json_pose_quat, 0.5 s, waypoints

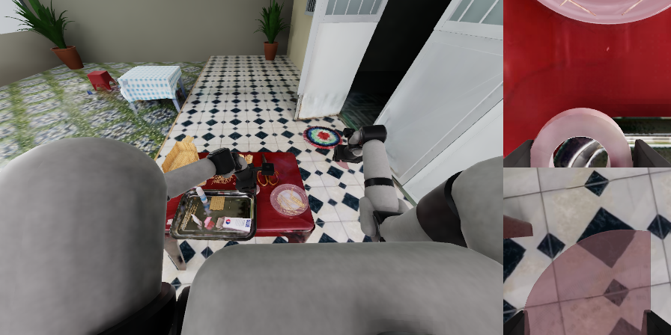R 593 -354 77, 50 -6 -87, -13 -99 -1, 51. L 439 46 65, 0 -38 -92, -100 3 -1, 46. Base. Camera 65 61 580, 69 -1 -72, -1 -100 0
{"right": {"position": [0.593, -0.354, 0.077], "rotation": [0.014, 0.964, -0.063, 0.259], "gripper": 0.051}, "left": {"position": [0.439, 0.046, 0.065], "rotation": [0.135, 0.681, -0.706, 0.139], "gripper": 0.046}, "base": [0.000, 0.000, 0.000]}

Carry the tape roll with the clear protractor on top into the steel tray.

{"right": {"position": [0.593, -0.355, 0.078], "rotation": [0.009, 0.964, -0.063, 0.260], "gripper": 0.047}, "left": {"position": [0.408, 0.099, 0.059], "rotation": [0.139, 0.648, -0.739, 0.121], "gripper": 0.039}}
